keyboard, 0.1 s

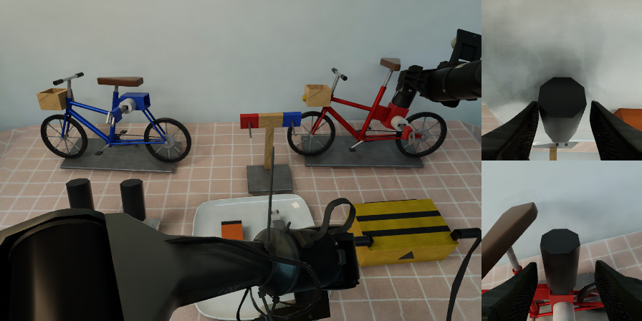R 355 362 552, -4 61 79, 96 23 -13, 58. L 67 511 264, -8 88 48, -99 0 -16, 51. Camera 541, -2 72 70, 100 2 0

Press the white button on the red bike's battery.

R> d1 f2 w3 x10 L> r10 l1
